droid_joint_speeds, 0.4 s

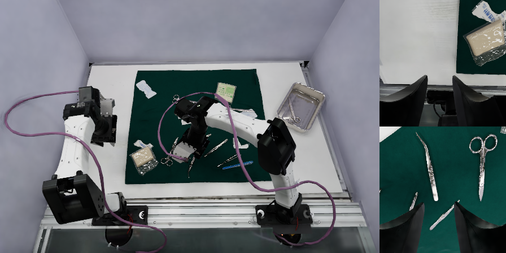R joints 51 118 101 -72 -22 -100, 232 31 91, -29 25 -92, 49 87 8, 44. L joints 9 75 68 -66 0 8, 234 348 153, 26 3 -97, 3 -100 -2, 38. Camera -161 42 963, 49 0 -87, -1 -100 0

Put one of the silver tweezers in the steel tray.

[0.05, 0.08, 0.04, 0.01, 0.01, -0.07, 0.47, 0.00, 0.00, 0.00, 0.00, 0.00, 0.00, 0.56]
